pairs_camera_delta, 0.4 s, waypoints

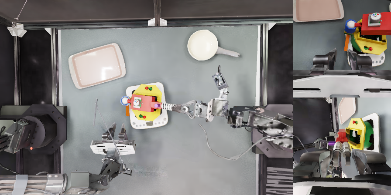R 97 34 591, -88 -13 45, 45 3 89, 38. L -101 108 674, 11 -64 76, 98 -6 -19, 24. Camera 773, -6 3 -100

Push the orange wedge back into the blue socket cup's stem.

R: position x=+0 y=+0 z=+0 grip=-38 | L: position x=+16 y=-5 z=+30 rotation rx=+5.5 ry=-5.4 rz=+8.0 grip=-1
